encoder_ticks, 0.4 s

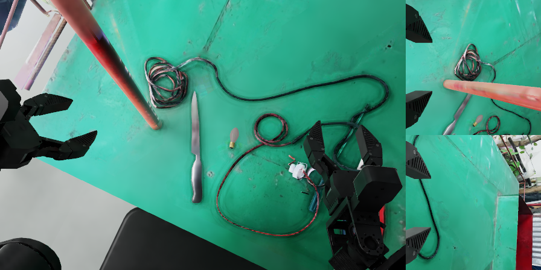R joints -6 -10 -5 -152 -63 89 -35, 457 -122 169, 83 30 -48, 33 -95 -3, 76. L joints 45 44 88 -155 92 86 -12, 266 330 171, 57 -28 -77, -44 -90 0, 75. Camera 204 45 870, 19 9 -98, 42 -91 0
1984,1932,1988,320,1334,3064,1646,76,2559,2549,3048,284,3095,3030,1912,75

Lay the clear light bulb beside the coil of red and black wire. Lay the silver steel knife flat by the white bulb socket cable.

1886,1907,2077,484,936,3032,1225,65,2864,2715,3098,300,3544,2794,2454,65
